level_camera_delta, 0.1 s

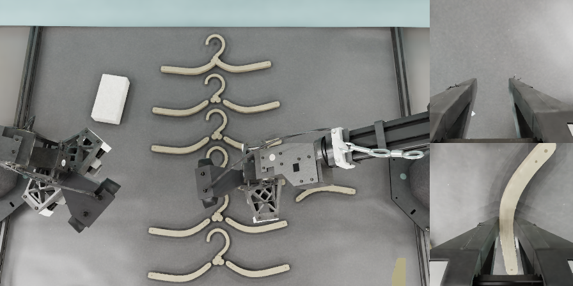R 85 796 136, 1 100 0, -13 0 99, 10. L -237 700 133, 12 99 -2, -64 6 -76, 25. Camera 818, 0 96 28, 100 0 0

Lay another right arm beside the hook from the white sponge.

R498497504500501501490 L469488521493444498501
